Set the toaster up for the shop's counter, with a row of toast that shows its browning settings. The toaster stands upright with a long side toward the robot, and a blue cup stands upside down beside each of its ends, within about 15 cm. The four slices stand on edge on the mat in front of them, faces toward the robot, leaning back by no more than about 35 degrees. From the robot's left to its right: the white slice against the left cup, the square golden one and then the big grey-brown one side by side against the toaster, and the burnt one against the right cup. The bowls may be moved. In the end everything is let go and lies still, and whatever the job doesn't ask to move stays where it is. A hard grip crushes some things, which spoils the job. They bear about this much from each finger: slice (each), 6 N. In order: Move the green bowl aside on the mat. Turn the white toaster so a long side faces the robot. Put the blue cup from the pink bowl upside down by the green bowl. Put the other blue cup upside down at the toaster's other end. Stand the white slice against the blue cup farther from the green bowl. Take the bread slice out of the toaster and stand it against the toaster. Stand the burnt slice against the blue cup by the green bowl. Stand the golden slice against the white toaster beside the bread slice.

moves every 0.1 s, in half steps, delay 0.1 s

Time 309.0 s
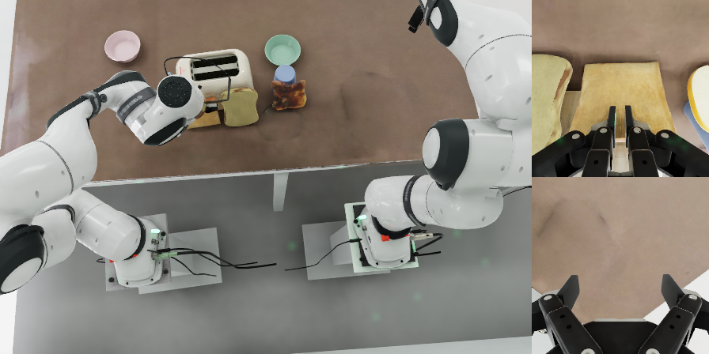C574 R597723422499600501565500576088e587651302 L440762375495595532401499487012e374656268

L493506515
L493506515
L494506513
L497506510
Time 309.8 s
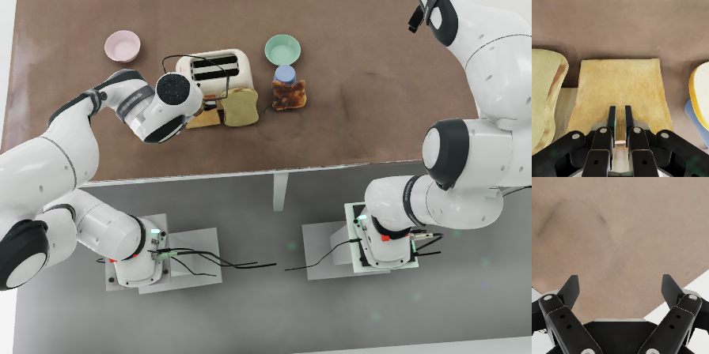C574 R597723422499600501565500576088e587651302 L439763377495595532401500486012e375655270

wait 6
L499492489
L501482484
L501460471
L502438461
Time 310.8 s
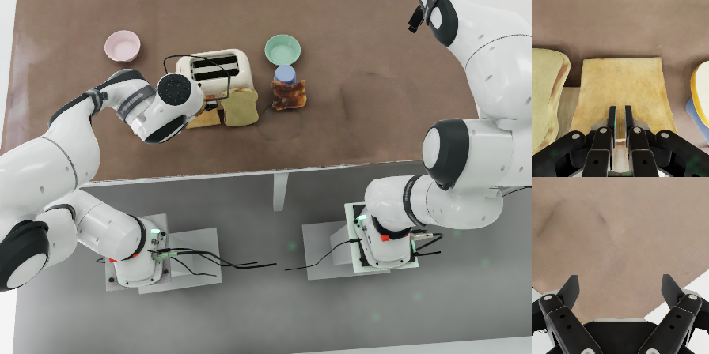C574 R597723422499600501565500576088e587651302 L440763377495594533401499487012e375655269

L500400460499496497500
L500372462497496495500
L474372475492484493500
L451384489486472491500
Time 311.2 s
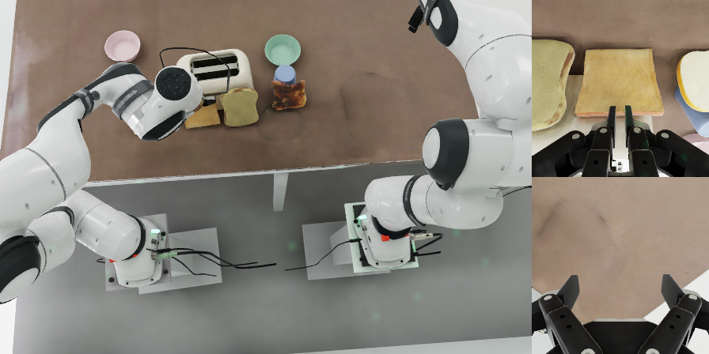C574 R597723422499600501565500576088e587651302 L439750376492594533401497484012e372657264

L430416501482466490500
L421440510481462488500
L429462511483466488500
L430470509483464488540
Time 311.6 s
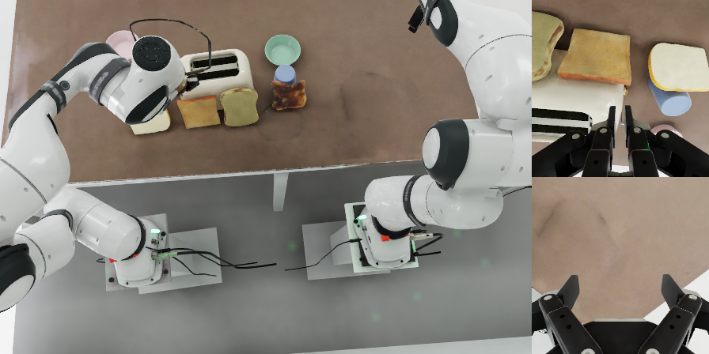C574 R597723422499600501565500576088e587651302 L428736378489596527405498469012e369659260

L432472510481462488540
L439476508483464486540
L437476513483464486540
L436478517481462486540
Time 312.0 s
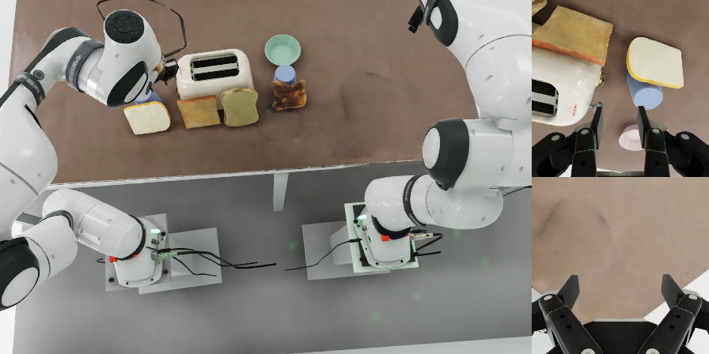C574 R597723422499600501565500576088e587651302 L416731381488597520412499453045e370659260

L442482517481466486537
L439482520482464484524
L438484524482462484512
L443486522484464484500
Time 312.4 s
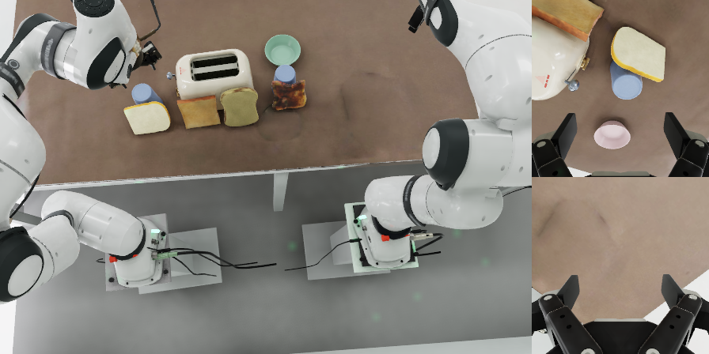C574 R597723422499600501565500576088e587651302 L404727384489599513421499439088e372658262

L445484522485466482500
L450486520487468483500
L457486518487470483500
L464490514488474486500
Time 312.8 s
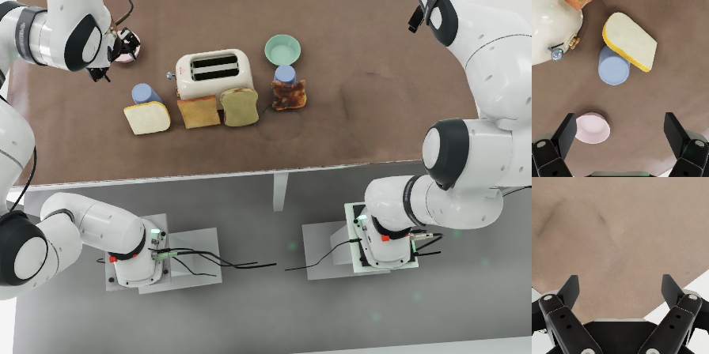C574 R597723422499600501565500576088e587651302 L393725388492599507432500427088e373657265

L475492511490478486500
L483494507489482488500
L490496505491484489500
L494496504491486489500
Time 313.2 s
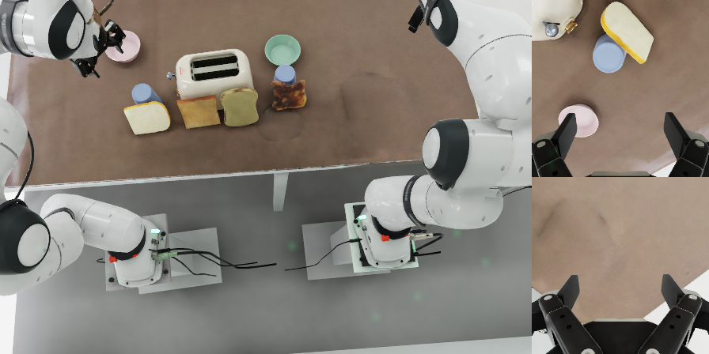C574 R597723422499600501565500576088e587651302 L386723390494600504440500420088e374656268

L497498503494488487500
L497498503494488487500
L497498501494488487500
L498498499493490489500
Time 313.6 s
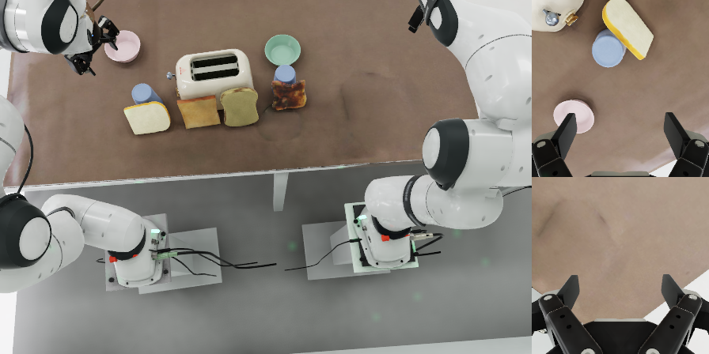C574 R597723422499600501565500576088e587651302 L383722392495600503444500417088e374655270

L504500499493492489500
L509502499493494489500
L513504498493496489500
L514504496494496492500
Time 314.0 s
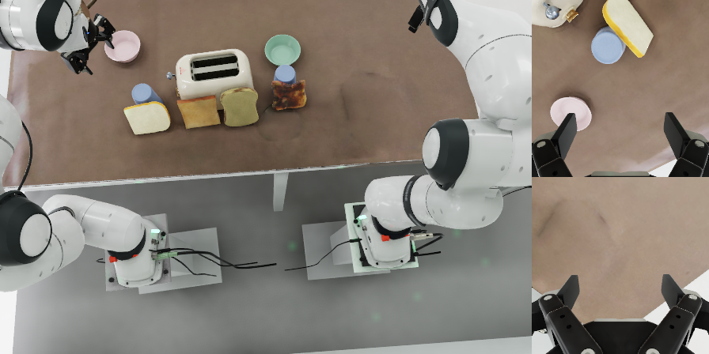C574 R597723422499600501565500576088e587651302 L382722392496600502446500416088e374655270

L514504496494498492500
L514502494494498492500
L511502497496498492500
L509500499
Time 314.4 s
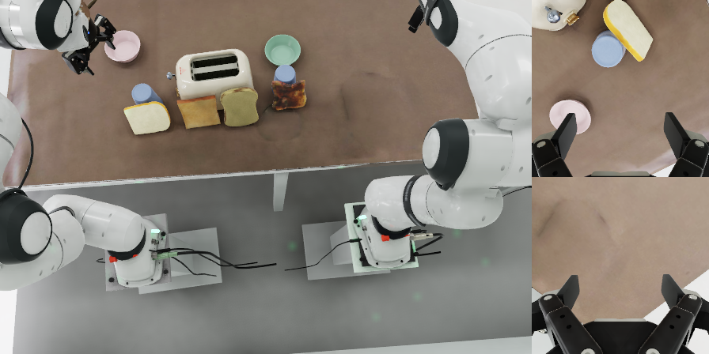C574 R597723422499600501565500576088e587651302 L383722392498600501447500415088e374655271

L506500500
L504500499
hold
hold
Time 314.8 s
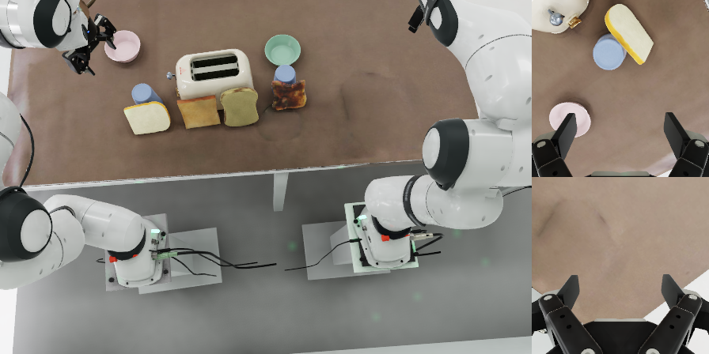C574 R597723422499600501565500576088e587651302 L383722392500600500447500415088e374655272

hold
hold
hold
hold
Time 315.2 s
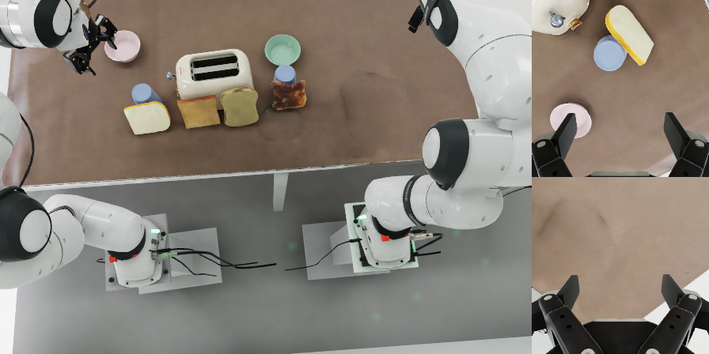C574 R597723422499600501565500576088e587651302 L384722392500600500447500415088e374655272

hold
hold
hold
hold
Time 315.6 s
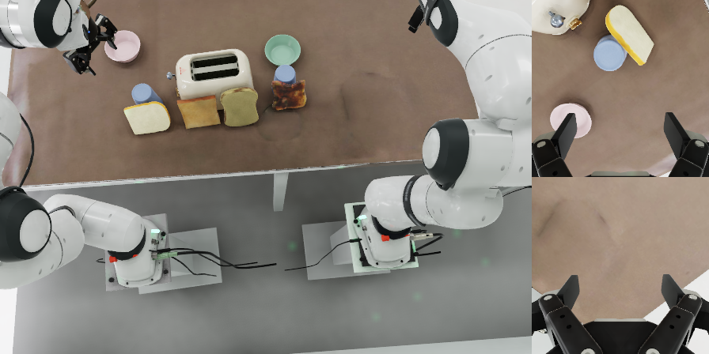C574 R597723422499600501565500576088e587651302 L384722392500600500447500415088e374655272

hold
hold
hold
hold
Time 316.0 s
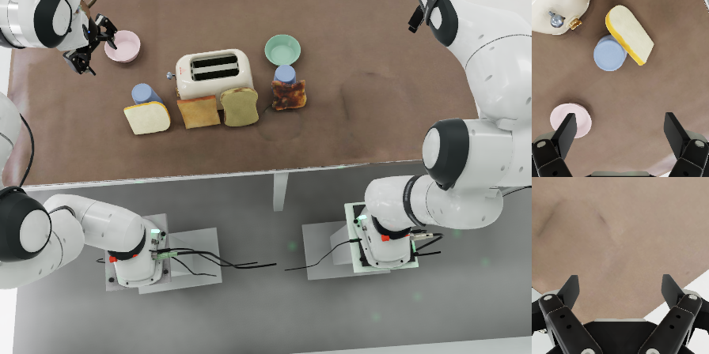C574 R597723422499600501565500576088e587651302 L384722392500600500447500415088e374655272

hold
hold
hold
